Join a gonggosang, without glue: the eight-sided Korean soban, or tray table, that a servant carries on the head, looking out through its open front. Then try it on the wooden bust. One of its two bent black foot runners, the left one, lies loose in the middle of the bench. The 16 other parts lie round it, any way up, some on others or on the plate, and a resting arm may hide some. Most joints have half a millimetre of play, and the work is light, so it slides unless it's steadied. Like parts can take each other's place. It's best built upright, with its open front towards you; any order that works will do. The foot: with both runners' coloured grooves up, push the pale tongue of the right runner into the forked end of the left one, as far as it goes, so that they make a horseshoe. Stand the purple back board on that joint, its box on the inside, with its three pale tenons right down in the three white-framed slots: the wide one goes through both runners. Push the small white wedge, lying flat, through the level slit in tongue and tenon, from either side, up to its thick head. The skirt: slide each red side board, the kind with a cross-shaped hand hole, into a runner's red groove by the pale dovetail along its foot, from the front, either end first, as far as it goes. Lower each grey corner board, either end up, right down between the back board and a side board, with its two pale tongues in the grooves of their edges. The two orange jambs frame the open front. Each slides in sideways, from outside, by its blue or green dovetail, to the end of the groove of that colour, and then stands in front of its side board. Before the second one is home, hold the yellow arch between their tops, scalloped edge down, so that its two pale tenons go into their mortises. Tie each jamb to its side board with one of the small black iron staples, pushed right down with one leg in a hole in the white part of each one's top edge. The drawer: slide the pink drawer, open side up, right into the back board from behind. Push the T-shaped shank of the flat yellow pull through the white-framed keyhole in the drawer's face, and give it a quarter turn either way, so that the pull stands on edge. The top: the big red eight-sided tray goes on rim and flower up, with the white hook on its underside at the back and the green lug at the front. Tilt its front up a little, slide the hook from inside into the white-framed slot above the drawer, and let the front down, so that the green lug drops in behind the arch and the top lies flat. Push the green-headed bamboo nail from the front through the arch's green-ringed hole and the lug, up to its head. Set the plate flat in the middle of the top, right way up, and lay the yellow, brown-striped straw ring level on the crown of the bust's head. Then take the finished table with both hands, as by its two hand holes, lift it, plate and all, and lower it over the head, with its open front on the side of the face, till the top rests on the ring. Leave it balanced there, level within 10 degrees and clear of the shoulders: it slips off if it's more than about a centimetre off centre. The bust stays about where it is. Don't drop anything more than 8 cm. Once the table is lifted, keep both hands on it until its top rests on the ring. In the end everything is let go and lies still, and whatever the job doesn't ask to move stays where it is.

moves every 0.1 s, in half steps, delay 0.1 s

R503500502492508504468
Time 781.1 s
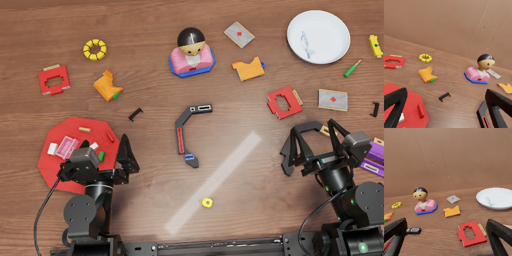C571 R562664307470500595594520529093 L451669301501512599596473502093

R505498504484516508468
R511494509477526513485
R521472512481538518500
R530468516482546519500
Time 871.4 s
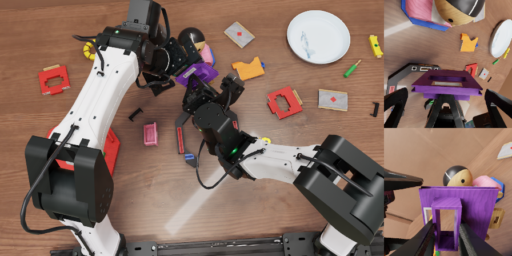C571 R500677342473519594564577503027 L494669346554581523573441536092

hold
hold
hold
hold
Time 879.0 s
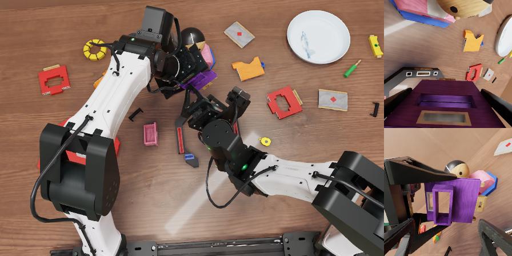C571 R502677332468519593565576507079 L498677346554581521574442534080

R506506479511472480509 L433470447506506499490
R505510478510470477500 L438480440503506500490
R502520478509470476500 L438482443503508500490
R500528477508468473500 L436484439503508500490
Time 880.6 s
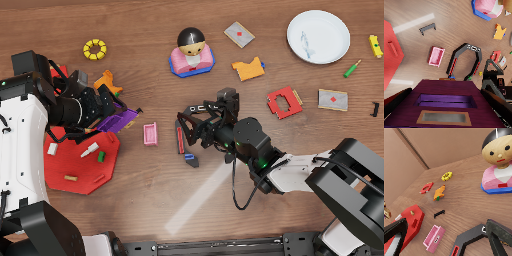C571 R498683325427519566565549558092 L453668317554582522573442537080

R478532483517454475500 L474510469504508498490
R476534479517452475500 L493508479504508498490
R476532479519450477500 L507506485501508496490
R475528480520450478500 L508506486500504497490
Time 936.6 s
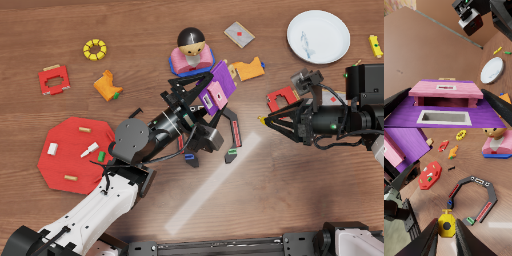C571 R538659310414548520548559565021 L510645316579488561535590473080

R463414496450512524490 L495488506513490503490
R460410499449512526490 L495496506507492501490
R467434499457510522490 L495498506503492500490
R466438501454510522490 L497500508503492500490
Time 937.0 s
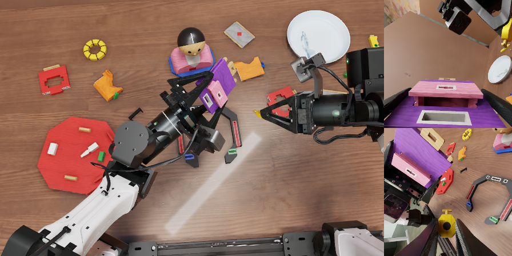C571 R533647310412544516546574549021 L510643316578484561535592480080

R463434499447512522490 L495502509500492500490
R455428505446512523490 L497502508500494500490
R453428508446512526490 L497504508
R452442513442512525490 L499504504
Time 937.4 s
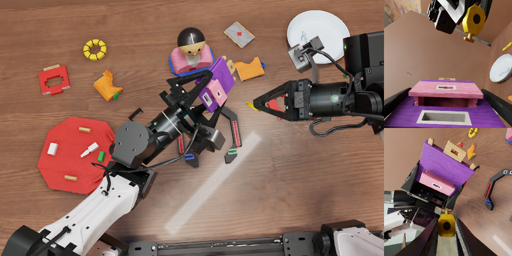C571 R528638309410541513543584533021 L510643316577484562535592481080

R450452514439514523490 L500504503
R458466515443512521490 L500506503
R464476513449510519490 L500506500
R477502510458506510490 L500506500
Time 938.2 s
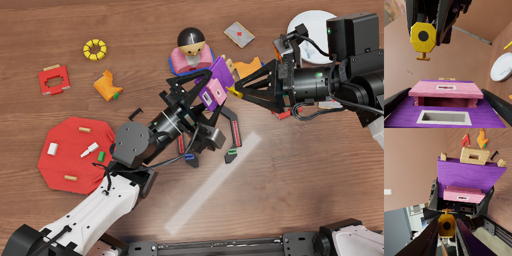C571 R519630312406534510533594496021 L509643317576484563535592482080

R493538505483500499490
R493544505484500498490
R493546505484500498490
R493542505484498498490
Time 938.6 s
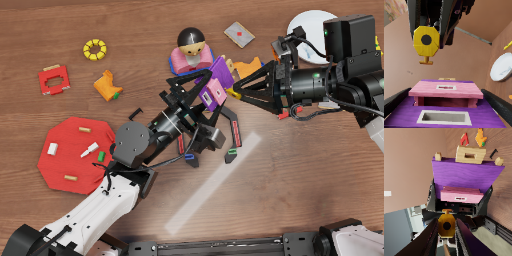C571 R518632312407534510534594493021 L509643317576484563535592482080

R495536506486498499490
R496532505488498498490
R496528502488498498490
R496526502490498500490
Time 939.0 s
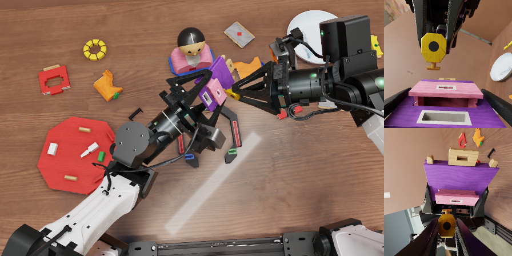C571 R518633313407535510534594492021 L509643317576484563535592482080

R497526500490498500490
R497522500490498500490
R497512500494498501490
R497504498
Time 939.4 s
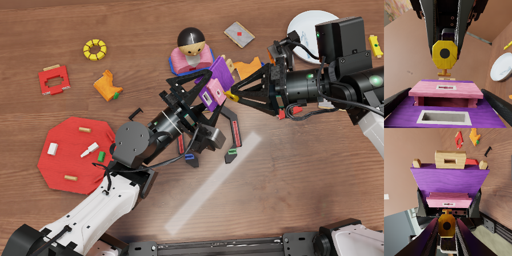C571 R518637313407537508536593488021 L509643317576484563535592482080

R498500496
hold
hold
hold
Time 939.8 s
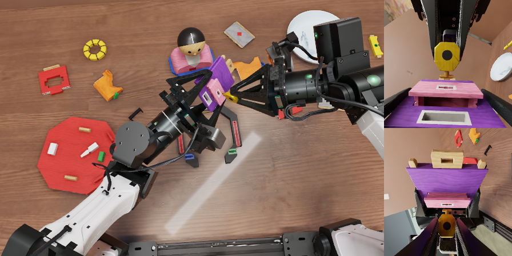C571 R518637313407536507535593488021 L509643317576484563535592481080

hold
hold
R497502500
R493504499500502500490
R494504501
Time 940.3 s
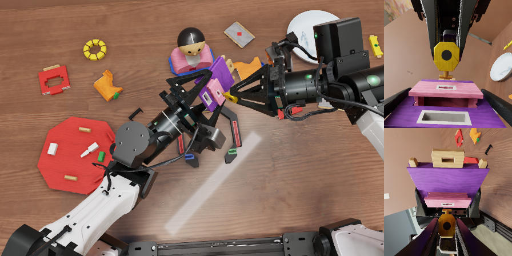C571 R517637313407536507535593488021 L509643317576484563535592481080

hold
hold
hold
hold
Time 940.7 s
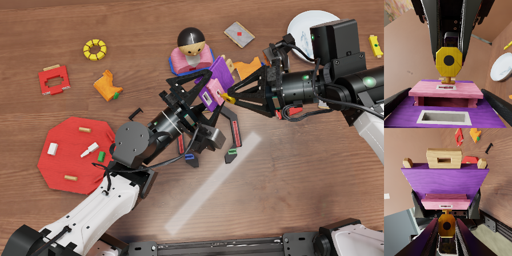C571 R517638313407535507534593487021 L509643317576484563535592482080

hold
hold
hold
R501496498
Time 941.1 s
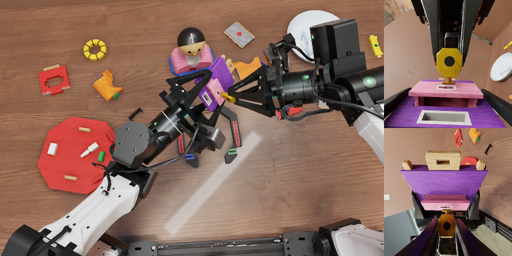C571 R517638313407536507535593486021 L509643317576484563535592482080

R500496497
R500496497
hold
hold
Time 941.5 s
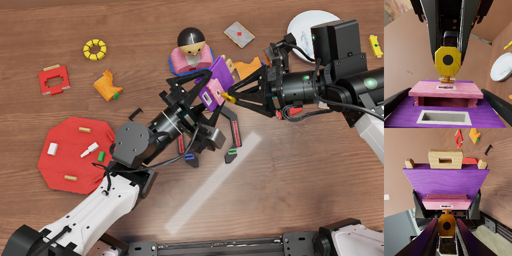C571 R517638313407536508535593487021 L509643317576484563535592482080

hold
R496500502499502502490
R492502504499502504490
R490504503
R490506503
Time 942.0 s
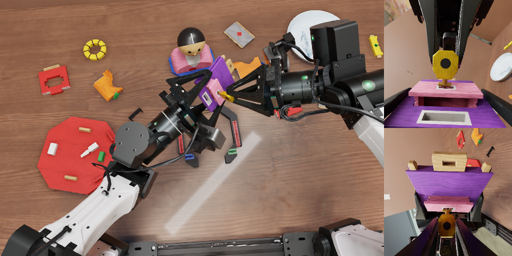C571 R516638314407534509533594489021 L509643317576484563535592481080

R494504501
hold
hold
hold
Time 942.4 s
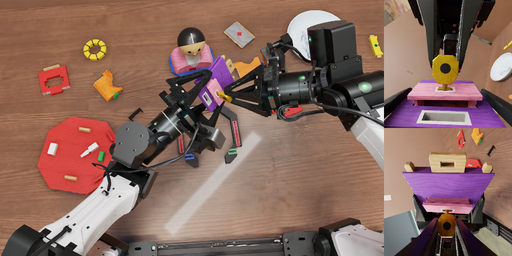C571 R515638314406534509533594487021 L509643317576484563535592481080

R503500500498502496490
R507496495499504494490
R509492492502506491490
R509486492505506491490
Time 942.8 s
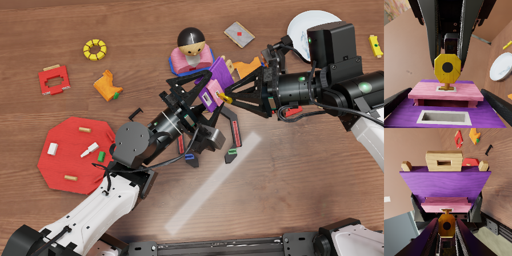C571 R516639313407536509535593485021 L509643317576484564535592481080

R508484496505504494490
R503484502505502497490
R501480506506502499490
R501478506507500501490
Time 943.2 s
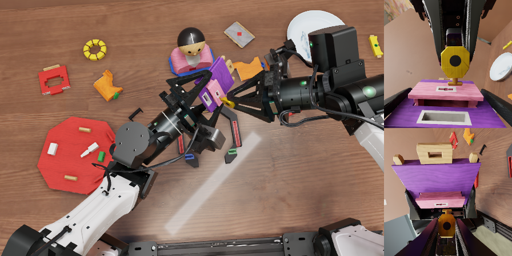C571 R517639312409540511538591483021 L509643317576484564535592481080

R501478506507500501490
R499478504507500501490
R499480504507500501490
R500488503
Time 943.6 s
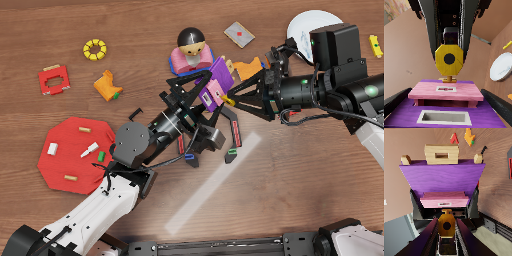C571 R517638312409540511538591484021 L509643317576484564535592481080

R502494501
hold
hold
hold
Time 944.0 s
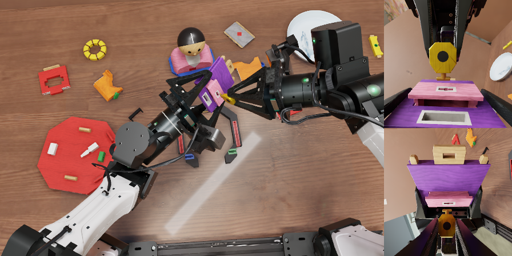C571 R517637312409539512538591485021 L509643317576484564535592481080

R500504503502500504490
R501508506505502507490
R500512503502502507490
R503522492492502504490
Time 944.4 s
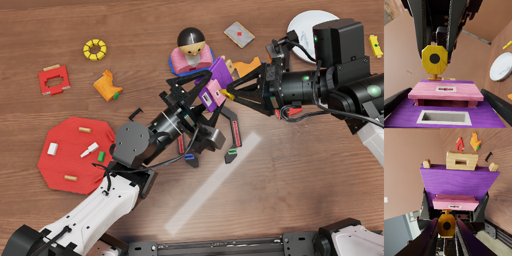C571 R516635314408537514536593492021 L509643317576484564535592481080

R503524492487502500490
R503520492487500500490
R502520494489500501490
R502518494489500501490
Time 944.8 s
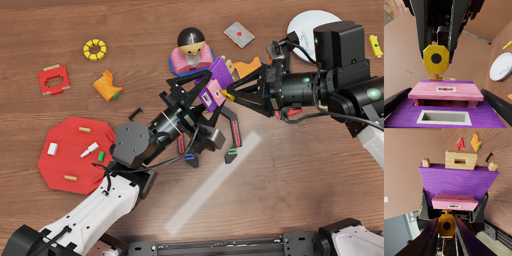C571 R516636313408536514535593491021 L509643317576484564535592481080

R501518493492500501490
R501510496494500501490
R500504497
hold
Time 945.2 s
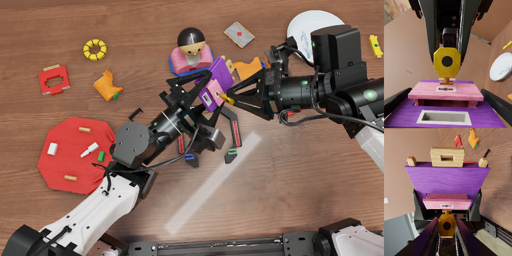C571 R516638312408537513535593488021 L509643317576484564535592481080

hold
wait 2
R499500502
R496502502
R495504503
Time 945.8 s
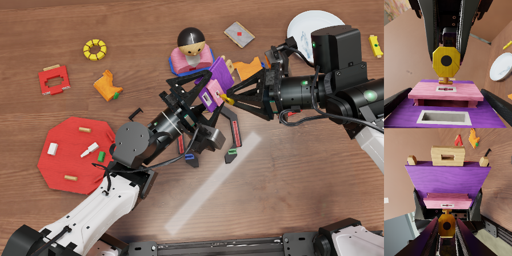C571 R516638312408537513535593488021 L509643317576484563535592481080

R493506505
R492508507
R491510508
R492512507
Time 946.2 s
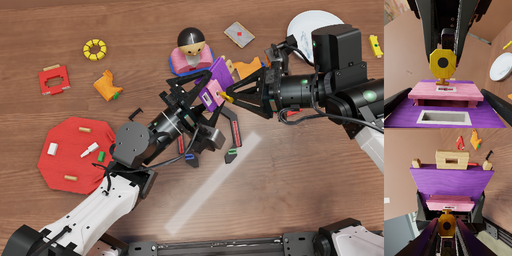C571 R516637313407535514534593489021 L509643317576484563535592481080

R493512505
R495514506
R495514506
R495514506
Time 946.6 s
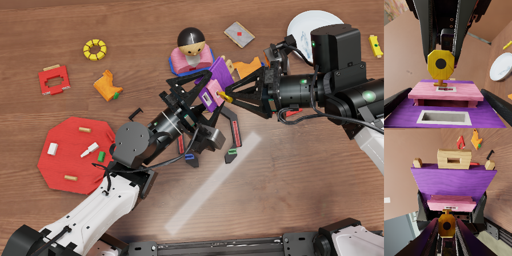C571 R515637313407535514534594489021 L509643317576484563535592481080

R495514506
R497514508
R499512507
R499506504
R500504503
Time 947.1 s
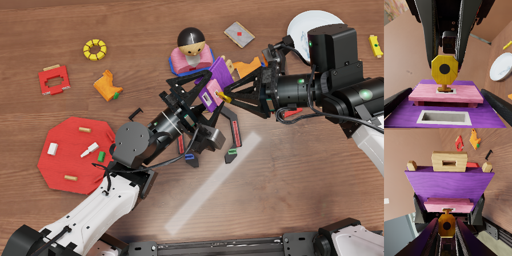C571 R515638314408536513535593488021 L509643317576484563535592481080

hold
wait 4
R500500503497498500490
R502500504496496502490
R499500504
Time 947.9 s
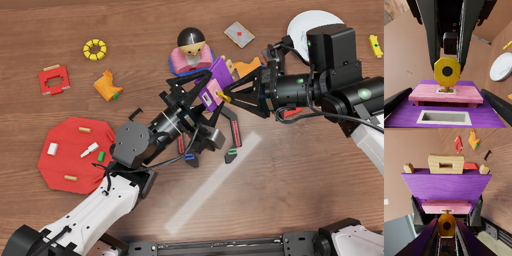C571 R515639314408536513535593487021 L509643317576484563535592481080

R498500503
R498500503
R498500503
R498500503
R498500503
R498500503
R498500503
hold
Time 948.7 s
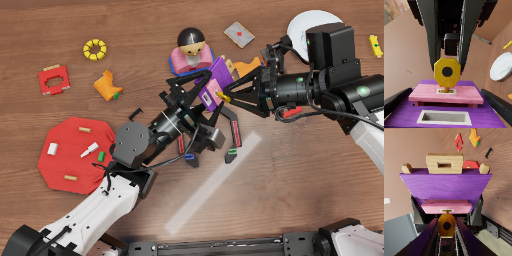C571 R515639314407536511534593486021 L509643317575484564535592481080

hold
hold
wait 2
R506496499
R511494499
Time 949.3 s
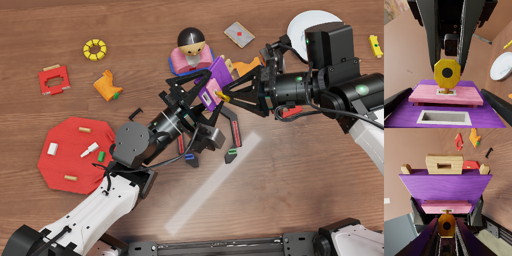C571 R514639314407536511534593486021 L509643317575484564535592481080

R514492496504502501490
R517490495
R515490494
R512490492
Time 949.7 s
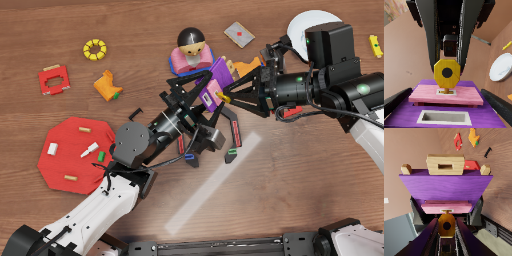C571 R515639314408537511535593487021 L509643316576484563535592481080

R511490493
R511490493
R511490493
R511490493
R511492493
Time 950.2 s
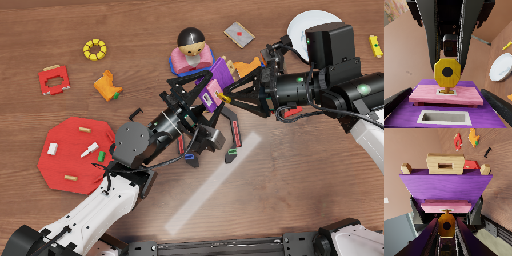C571 R515639314408537511535593487021 L510643316576484563535592481080

R507494495 L499504502
R504498495 L500506500
L500508500
L500508500
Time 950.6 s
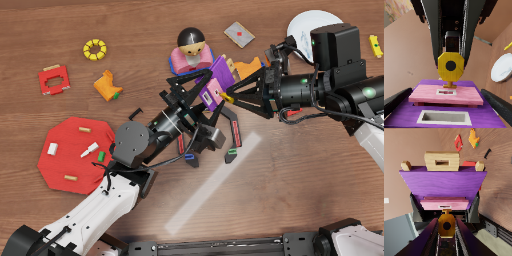C571 R516638313408536512535593487021 L509642317576483563535592482080

R500496497 L500508500
R498496499 L500508500
R498496499 L500508500
L500508500
